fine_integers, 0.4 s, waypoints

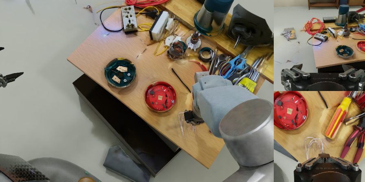R 498 -202 45, 0 -1 -100, 65 -76 1, 1. L 305 339 233, 79 -21 -58, -27 -96 -2, 104. Camera 154 -204 1098, 30 20 -93, 56 -83 0
49796,-20195,4484,29383,10798,-12,59,30527,33879,23305,26768,-3748,13792,10360

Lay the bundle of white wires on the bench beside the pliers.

49454,-20829,1655,29374,11002,-73,0,30527,33879,23305,26768,-3748,13792,10360
